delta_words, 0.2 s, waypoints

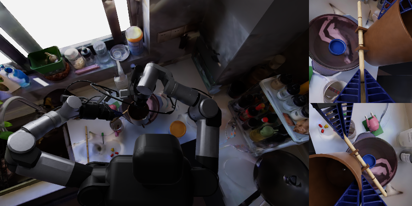R -80 963 350, -31 95 -4, -10 1 99, 5. L -167 1014 303, 76 63 15, 55 -50 -66, 9. Camera 1263, 1 94 34, 100 -2 0

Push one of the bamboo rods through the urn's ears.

R right 0 tipaway 0 close 5 L right 9 down 1 away 9 tipleft 1 close 9
